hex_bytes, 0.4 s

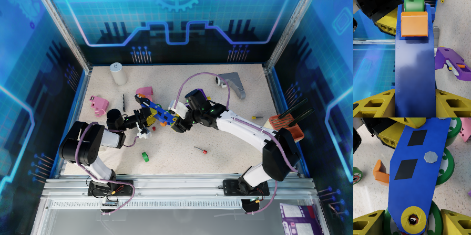R -17 783 426, -67 71 22, 35 4 94, 49. L -112 790 465, 93 3 36, -1 100 -4, 33. Camera 951, -1 87 49, 100 2 0

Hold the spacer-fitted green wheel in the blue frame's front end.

7F980B7FE8008008009A8800800800800800800CBE
